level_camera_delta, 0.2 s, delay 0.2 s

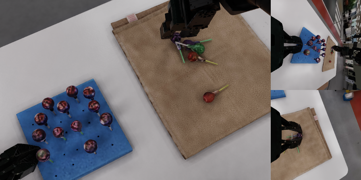R 102 714 469, -7 97 25, 99 4 12, 25. L -215 718 176, 51 62 59, 74 3 -67, 0. Camera 745, 0 91 41, 100 0 0

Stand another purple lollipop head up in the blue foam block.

R478463489500500501475 L498516490496499501500
